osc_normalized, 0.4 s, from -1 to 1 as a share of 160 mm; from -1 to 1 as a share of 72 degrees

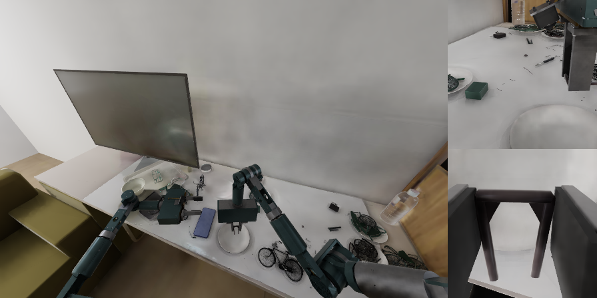R 463 -50 104, -1 0 -100, 2 -100 0, 26. L 527 111 172, 0 -100 -2, -100 0 -2, 63. Base. Camera 96 2 746, 84 -1 -54, -2 -100 -1

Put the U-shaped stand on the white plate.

[-0.009, 0.055, 0.007, 0.004, 0.003, -0.015, 1.00, 0.038, 0.025, 0.016, -0.016, 0.012, 0.006, -0.55, 0.000, 0.000, 0.000]
